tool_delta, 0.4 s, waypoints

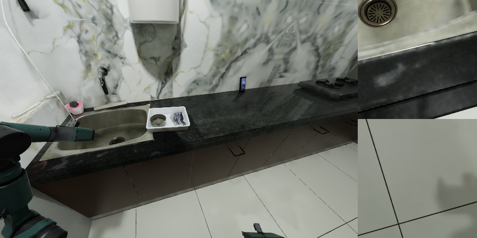R 405 875 110, 0 94 33, 100 0 -2, 86. L -389 362 345, 0 74 67, 100 0 0, 86. Base. Head 0 39. Camera 564, 0 62 79, 100 -1 0

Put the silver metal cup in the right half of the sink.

R500500500500500500500 L500500500 B519500479 E500500
